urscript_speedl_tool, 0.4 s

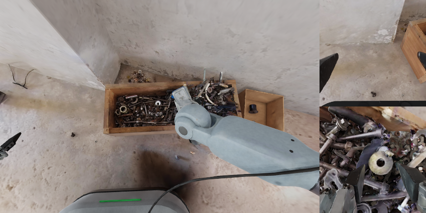R 136 656 211, 16 87 47, 87 -36 35, 47. L -485 471 59, 19 56 81, 97 0 -23, 101. Camera 868, 0 96 27, 100 0 0

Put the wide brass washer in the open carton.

speedl(in_tool([0.000, -0.001, 0.020, 0.00, 0.00, 0.00]), a=5) # right
rq_move(134) # right
speedl(in_tool([0.000, 0.000, 0.000, 0.00, 0.00, 0.00]), a=5) # left
rq_move(0) # left
